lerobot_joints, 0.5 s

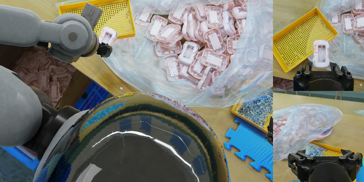R joints -122 74 72 136 21 -33 -36, 296 -343 153, 78 20 -59, 24 -97 -1, 102. L joints -30 -7 101 -142 -130 17 -63, 268 249 94, 26 0 -97, -2 -100 0, 52. Camera 40 13 1030, 16 8 -98, 44 -90 0
{"right_j1.pos": -121.6, "right_j2.pos": 73.5, "right_j3.pos": 71.5, "right_j4.pos": 135.7, "right_j5.pos": 20.6, "right_j6.pos": -33.2, "right_j7.pos": -36.4, "right_grip.pos": 100, "left_j1.pos": -29.7, "left_j2.pos": -7.4, "left_j3.pos": 101.4, "left_j4.pos": -141.6, "left_j5.pos": -129.6, "left_j6.pos": 17.1, "left_j7.pos": -62.6, "left_grip.pos": 51}

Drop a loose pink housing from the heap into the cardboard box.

{"right_j1.pos": -121.6, "right_j2.pos": 73.5, "right_j3.pos": 71.5, "right_j4.pos": 135.7, "right_j5.pos": 20.6, "right_j6.pos": -33.2, "right_j7.pos": -36.4, "right_grip.pos": 100, "left_j1.pos": -24.4, "left_j2.pos": 16.3, "left_j3.pos": 94.5, "left_j4.pos": -141.2, "left_j5.pos": -117.7, "left_j6.pos": 37.5, "left_j7.pos": -52.0, "left_grip.pos": 15}
